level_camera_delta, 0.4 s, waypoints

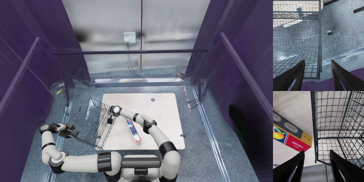R -208 1195 573, 9 96 26, -95 0 31, 46. L -518 1096 350, 16 99 -4, -33 1 -95, 48. Camera 1323, -1 82 57, 100 2 0

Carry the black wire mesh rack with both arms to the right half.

R500511500501500500501 L502515498498500499501
